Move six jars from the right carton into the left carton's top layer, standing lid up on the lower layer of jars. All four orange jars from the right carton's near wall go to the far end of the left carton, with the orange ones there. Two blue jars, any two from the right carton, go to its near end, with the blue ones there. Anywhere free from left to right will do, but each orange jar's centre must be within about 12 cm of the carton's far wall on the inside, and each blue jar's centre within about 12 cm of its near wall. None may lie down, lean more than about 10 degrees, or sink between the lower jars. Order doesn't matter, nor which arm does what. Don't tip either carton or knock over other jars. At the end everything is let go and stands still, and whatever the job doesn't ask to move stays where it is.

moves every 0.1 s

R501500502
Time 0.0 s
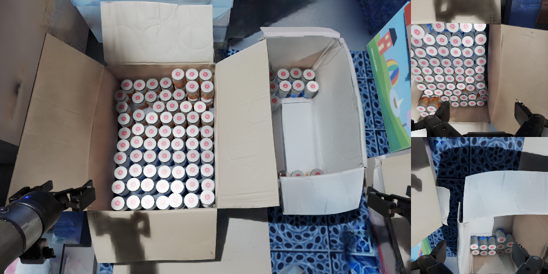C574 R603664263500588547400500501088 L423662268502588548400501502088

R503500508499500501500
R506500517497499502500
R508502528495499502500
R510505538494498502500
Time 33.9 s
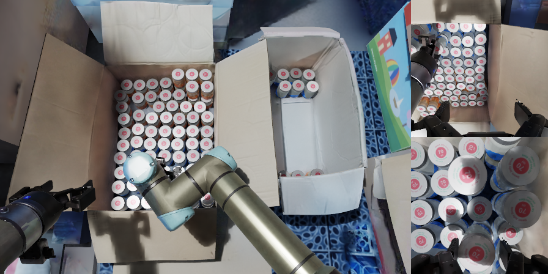C574 R462735275500600500489500401057 L423662268502588548400501502088

hold
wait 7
R500494500
R500488500
R500483500
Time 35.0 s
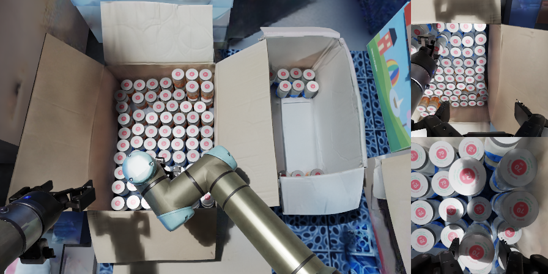C574 R462733275500600500489500401056 L423662268502588548400501502088

R499481500
R499481500
R500487500
R500493501
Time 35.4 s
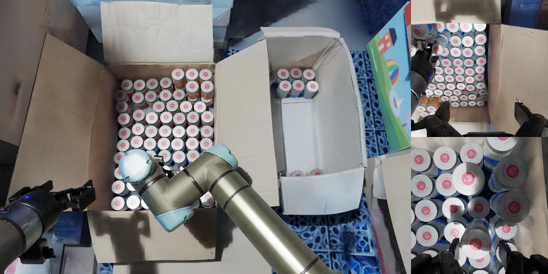C574 R462728274500600500489500401056 L423662268502588548400501502088

R500498501
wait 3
R502498501
R506495504500498500500
R513490507499496500500
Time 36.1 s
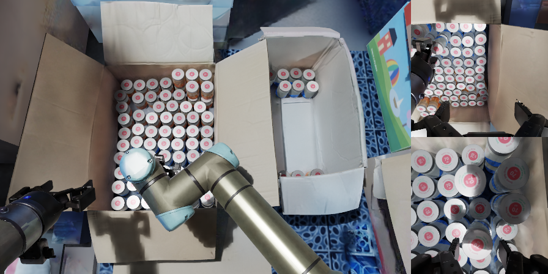C574 R463727275500600500490500401056 L423662268502588548400501502088

R521484511499494500500
R528478515499492500500
R534474517499490500500
R540471518498488501500
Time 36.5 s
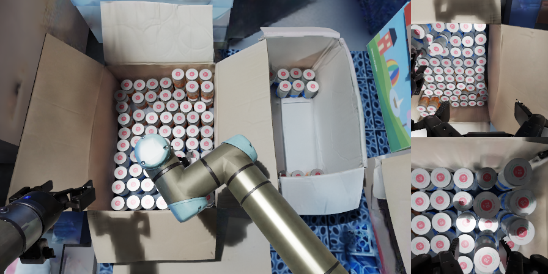C574 R474720280500600498501498400056 L423662268502588548400501502088

R545468518498487501500
R550465517498486501500
R553463515498485501500
R557462513498484502500
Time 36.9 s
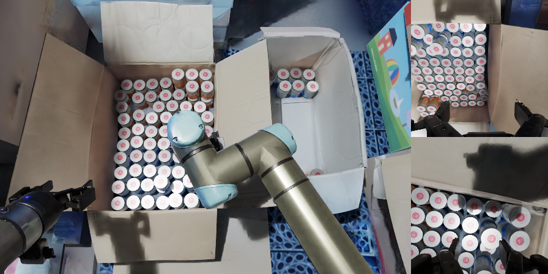C574 R492707286500600495519495402056 L423662268502588548400501502088

R559461510498483502500
R560460506499483502500
R560460502499483503500
R559461498499483503500
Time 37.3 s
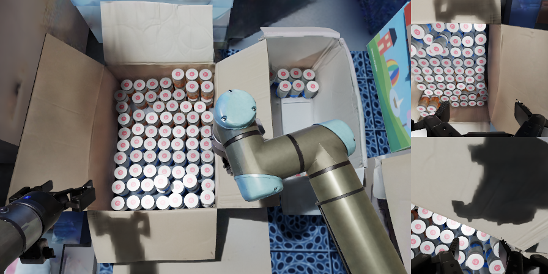C574 R514693288498600493539494408056 L423662268502588548400501502088

R558463494498483503500
R555464491499483503500
R553466488499484504500
R548468486500484504500
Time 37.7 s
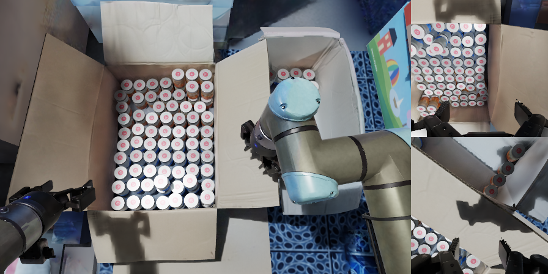C574 R534681284496599491558495419056 L423662268502588548400501502088

R544471484500485504500
R539473483500486504500
R535476483500488503500
R529479484500489503500
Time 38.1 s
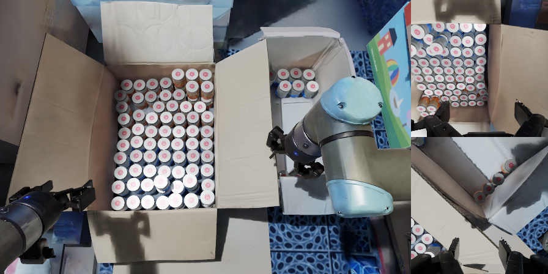C574 R548671278493599489571498430056 L423662268502588548400501502088

R524483485500491502500
R518486487500492502500
R513490490501495502500
R508494494501496501500
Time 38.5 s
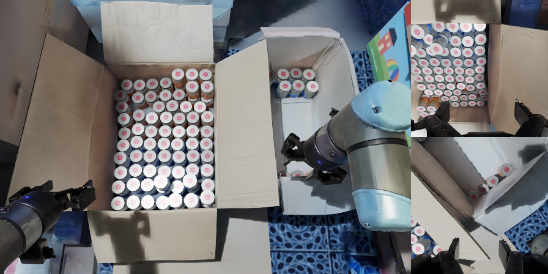C574 R555667274491599489577500437056 L423662268502588548400501502088

R504498497
R501499499
hold
hold
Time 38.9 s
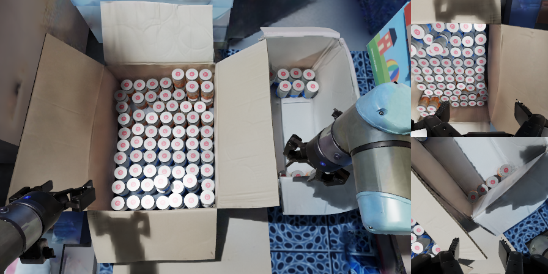C574 R555666273491599489578500437056 L423662268502588548400501502088

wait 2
R501502502
R504508505499497500500
R509517510499492499500
R514528515498487498500
R519536519498483497500
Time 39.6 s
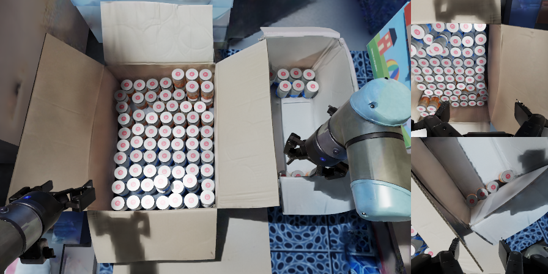C574 R558671276493599487583498444056 L423662268502588548400501502088

R523543521497480497500
R527549521496478497500
R529555521495475497500
R531559520494473497500
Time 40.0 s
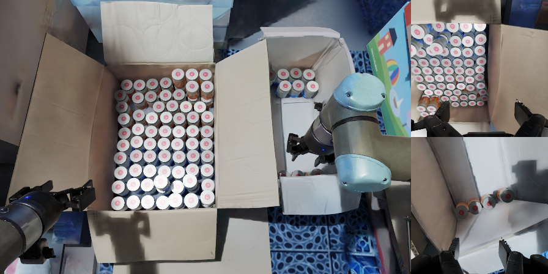C574 R568691285503598481596492473056 L423662268502588548400501502088

R533561517493472497500
R534563514492471498500
R534563510491471499500
R532562506491471500500
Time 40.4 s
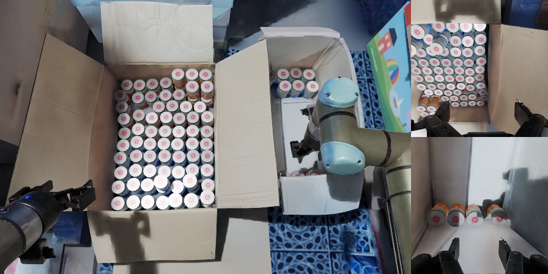C574 R581713289513596474599489511056 L423662268502588548400501502088

R531559503490473500500
R529555500490474500500
R527551498490476501500
R524546495490478501500
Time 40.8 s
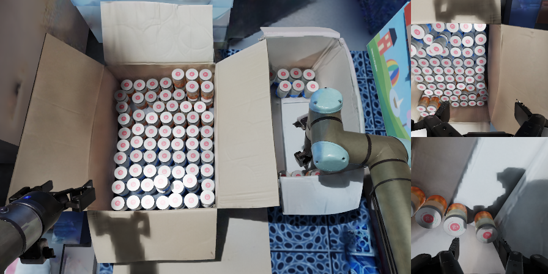C574 R591733289522592468590493543056 L423662268502588548400501502088

R521539494491481501500
R517531494492485501500
R512523495495489501500
R507514497497494501500
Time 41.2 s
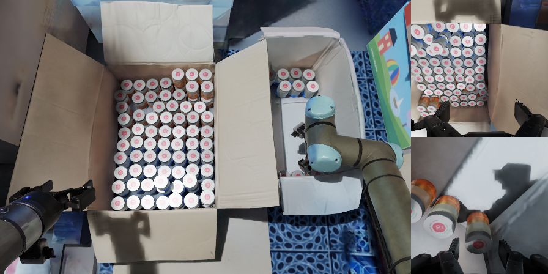C574 R597744287527590465581499559056 L423662268502588548400501502088

R503507498499497501500
R501502499
hold
hold
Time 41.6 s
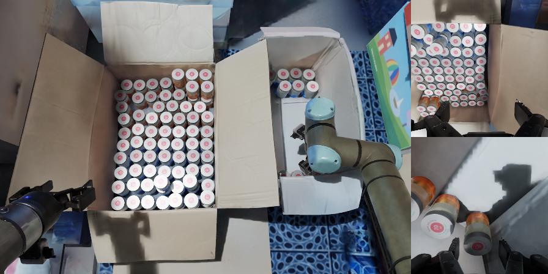C574 R597745287527590465580500560056 L423662268502588548400501502088

hold
R501504498
R502507497
R503509496
R503508496
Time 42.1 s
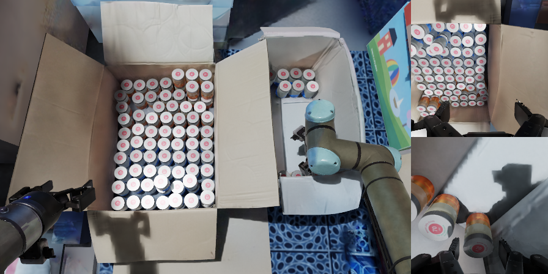C574 R598746286527590465580500560056 L423662268502588548400501502088

R502506497
R502505497
R502505498
R502506497
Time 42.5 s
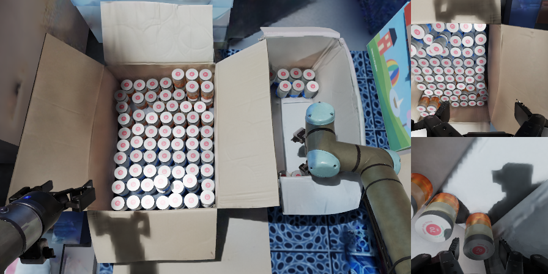C574 R598749285527590465580500560056 L423662268502588548400501502088

R502505498
R501505498
R502505498
R501505498
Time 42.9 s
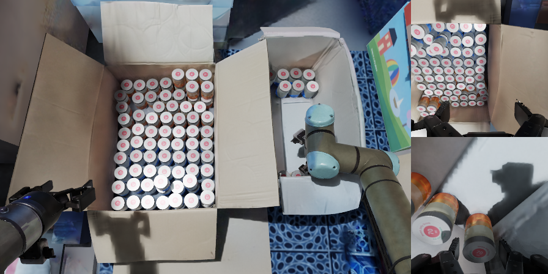C574 R599750284527590465580500560056 L423662268502588548400501502088

R502504498
R501503499
R501503499
R501503499
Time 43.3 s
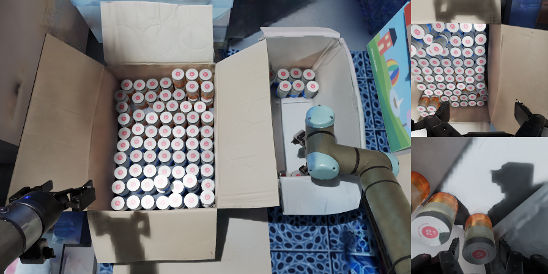C574 R599751284527590465580500560056 L423662268502588548400501502088

R501503499
R501503499
R501504499
R501504498
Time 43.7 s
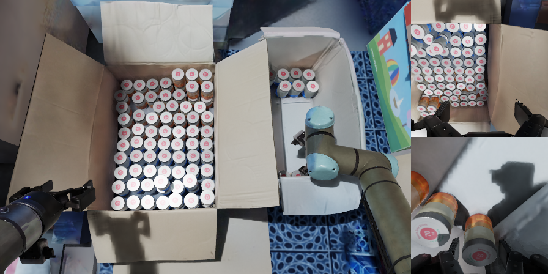C574 R599752284527590465580500560056 L423662268502588548400501502088

R501503498
R501503499
R501502499
R501503499
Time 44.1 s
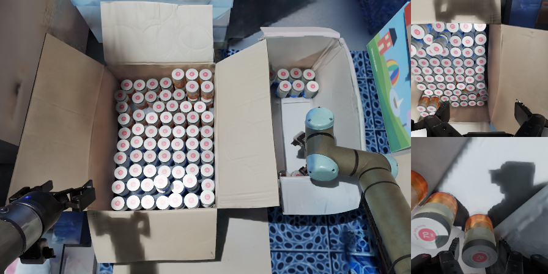C574 R600753283527590465580500560056 L423662268502588548400501502088

R501502499
R501501500500501499460
R501501500499501499460
R500501500499501500460
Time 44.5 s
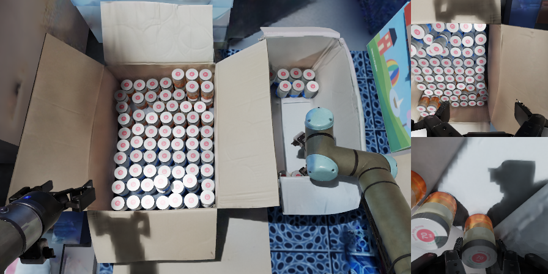C574 R600753283527589464580500560047 L423662268502588548400501502088

R500500500500500500460
R500500500500500500460
R500500500500500500460
hold
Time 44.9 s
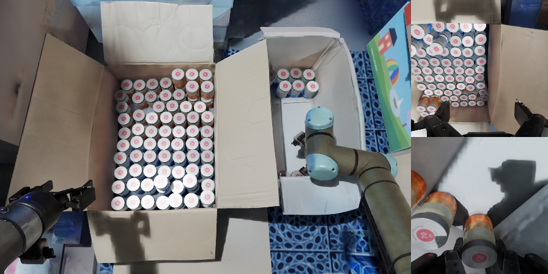C574 R600753283527589464580500560047 L423662268502588548400501502088

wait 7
R499496503
R498491506
R498488508
R498488508
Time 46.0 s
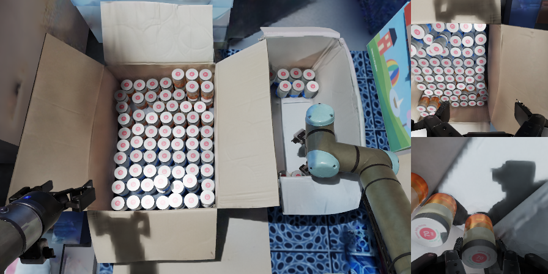C574 R599751285526589464580501560047 L423662268502588548400501502088

R498487509
R498486510
R497486509
R497486509
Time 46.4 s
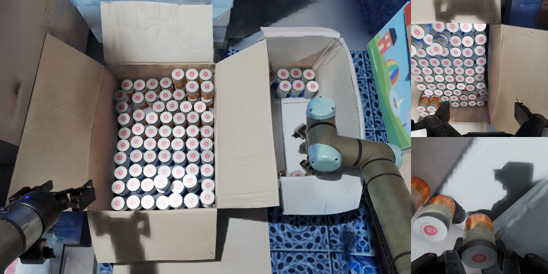C574 R599746288527589464580500560047 L423662268502588548400501502088

R497486509
R498486510
R498487509
R498486509
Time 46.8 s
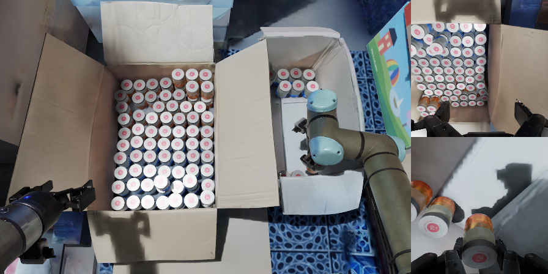C574 R598741291527589464580500560047 L423662268502588548400501502088

R498489507
R499494505
R500498502
hold
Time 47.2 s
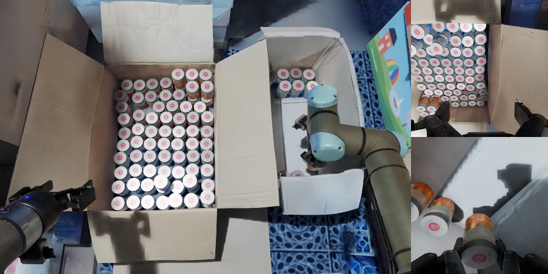C574 R597739293527589464580500560047 L423662268502588548400501502088

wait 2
R499498501
R497495504502503500490
R493489508503508500490
R489482512504513500490
R486474516505517501490
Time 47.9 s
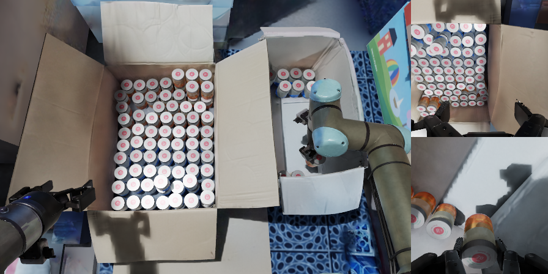C574 R595734296523591464586498551047 L423662268502588548400501502088

R483470518505520501490
R480464520506523501490
R477459521505526501490
R474454520505528501490
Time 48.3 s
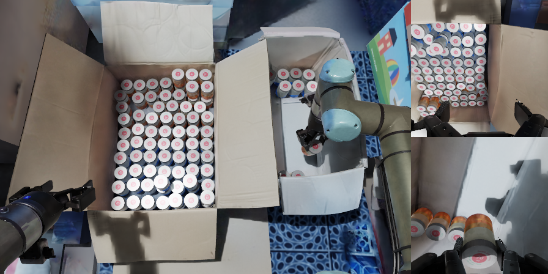C574 R587721304511593466597497523047 L423662268502588548400501502088

R472450519504530502490
R470446516504531502490
R469442514503533503490
R468440511501533503490
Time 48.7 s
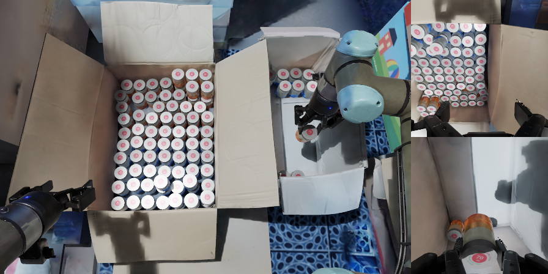C574 R576700309495595469598500483047 L423662268502588548400501502088

R468438509500533503490
R468439506498532503490
R468440502497531503490
R469443499496530503490
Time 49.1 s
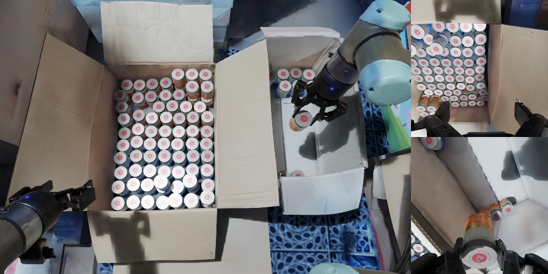C574 R565678311479594472583502445047 L423662268502588548400501502088

R471446497496528503490
R474450496496525503490
R477455495495522504490
R480462494495519503490
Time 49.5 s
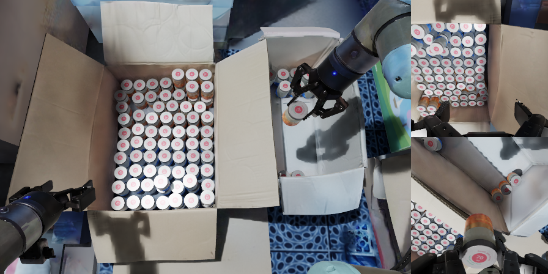C574 R555660310467591476562502422047 L423662268502588548400501502088

R483469494496515503490
R488478495497511502490
R492486497498507501490
R497493499499503500490
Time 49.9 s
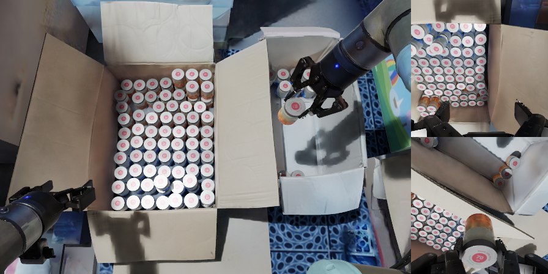C574 R551653308462589477552500414047 L423662268502588548400501502088

hold
hold
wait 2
R499501500
R497503503500502499490
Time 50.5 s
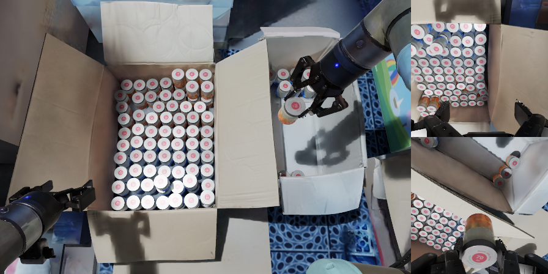C574 R551652309462589477551500414047 L423662268502588548400501502088

R494507506500504498490
R491510510500506497490
R488512512500507496490
R484514515500509495490
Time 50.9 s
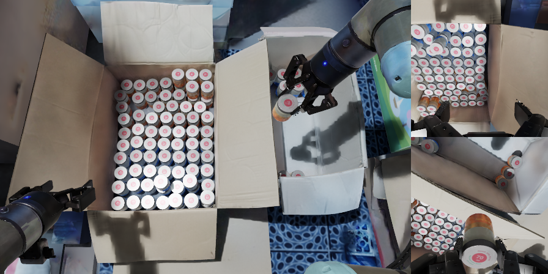C574 R547656312464591480544498410047 L423662268502588548400501502088

R480518517500512494490
R477520519501513494490
R474521520501515494490
R471521520502516494490
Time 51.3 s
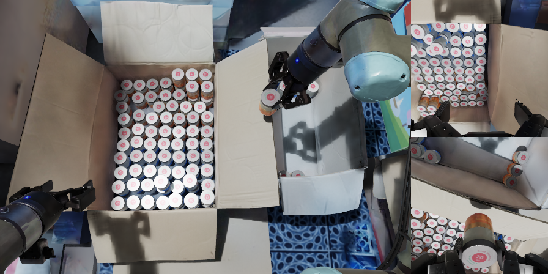C574 R539663319468594486528496404047 L423662268502588548400501502088

R467523520502518494490
R464525520502518495490
R461523519502519496490
R459525518502520497490
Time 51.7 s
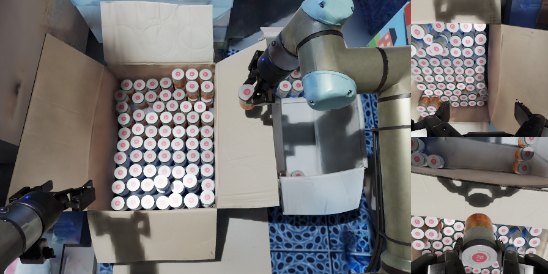C574 R526672327472596496505497400047 L423662268502588548400501502088

R457524516503520498490
R456524514504521499490
R455523511504521500490
R454522509503521501490
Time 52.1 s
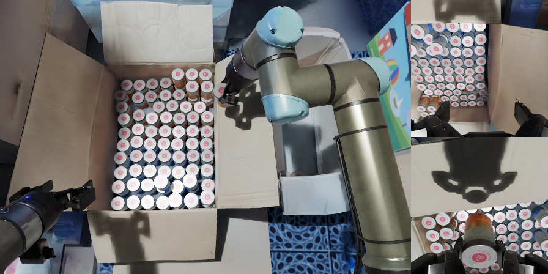C574 R510680332473596508479502402047 L423662268502588548400501502088

R454519506503520503490
R455519504503520504490
R457518501503519504490
R458515499503518505490
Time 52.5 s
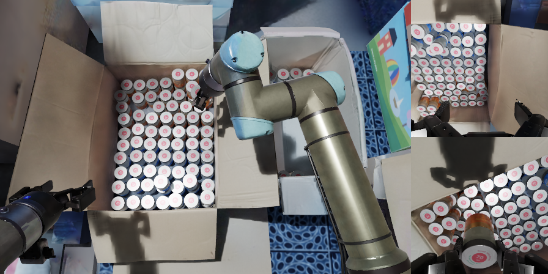C574 R493687333472594518455504411047 L423662268502588548400501502088

R461514498503516506490
R464512496502515506490
R468510495502514506490
R471509494501512505490
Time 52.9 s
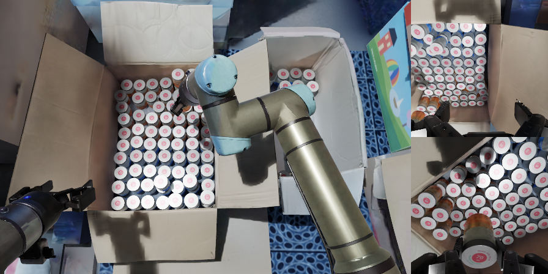C574 R480691332470592526439502421047 L423662268502588548400501502088

R476508495501510505490
R480505496501508504490
R486505497501506503490
R491503497501504502490
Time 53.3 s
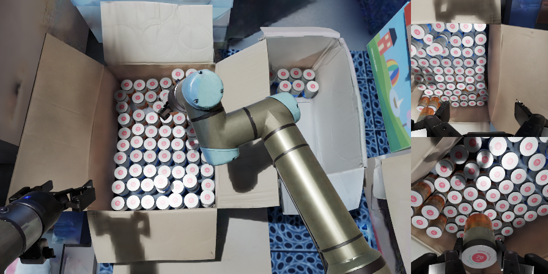C574 R473693331468590530432500427047 L423662268502588548400501502088

R497501499
hold
R500498500
hold
hold
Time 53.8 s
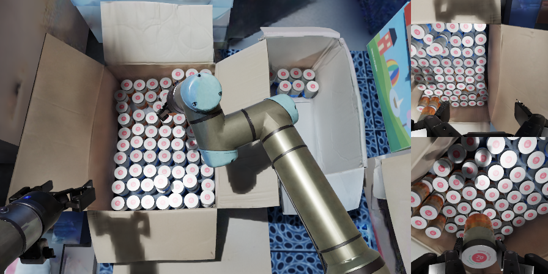C574 R473694330468589531431500428047 L423662268502588548400501502088

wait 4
R500501501499501500490
R500505504498504500490
R500511509497509499490
R500518514497514498490
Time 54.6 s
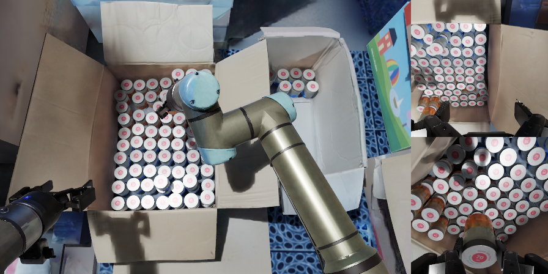C574 R473695332470590532426499433047 L423662268502588548400501502088

R499523517496518498490
R499527520496521498490
R499530522496524498490
R499532523497527498490
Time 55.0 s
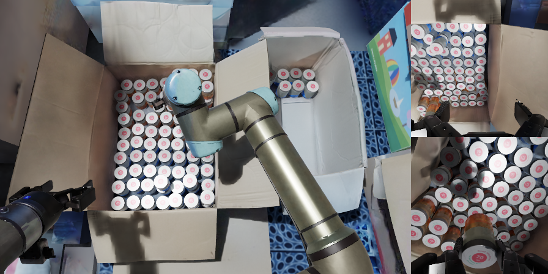C574 R473704340482592534410499456047 L423662268502588548400501502088

R499534524497529498490
R499536523498529498490
R499536523500529498490
R499535520502529498490
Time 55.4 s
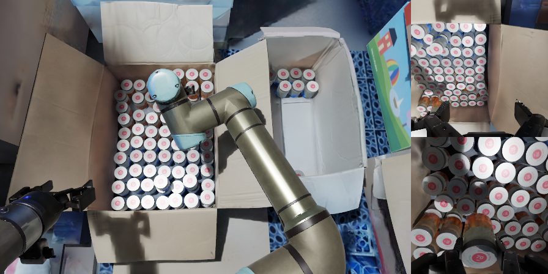C574 R473717348497593537400500492047 L423662268502588548400501502088

R499533519503528499490
R499531517503526499490
R499528515504523499490
R499524512504520499490
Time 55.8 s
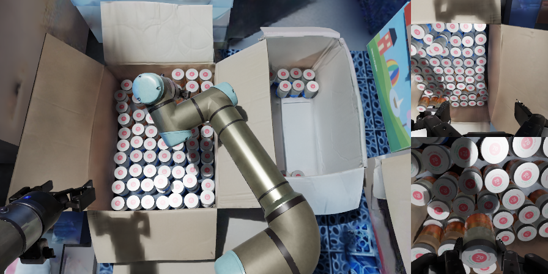C574 R473727355511591540403501524047 L423662268502588548400501502088

R499521509504516500490
R499516507503512500490
R499511504502507500490
R499505502501503500490
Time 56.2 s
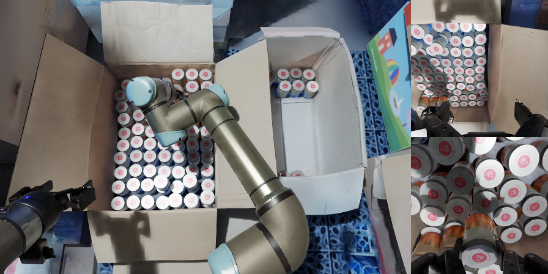C574 R472731357517589542407500537047 L423662268502588548400501502088

R500503500
R500503499
R500503499
hold
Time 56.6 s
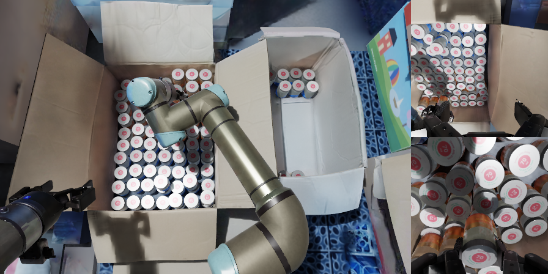C574 R472732357517589542407500537047 L423662268502588548400501502088

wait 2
R500502500
R500504501
R500505501
R501505501
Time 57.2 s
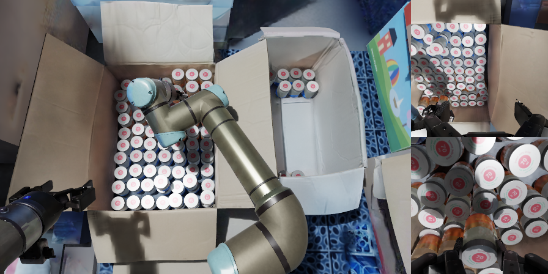C574 R472733357517589542407500537047 L423662268502588548400501502088

R501504500
R501504500
R501504501
R501504501
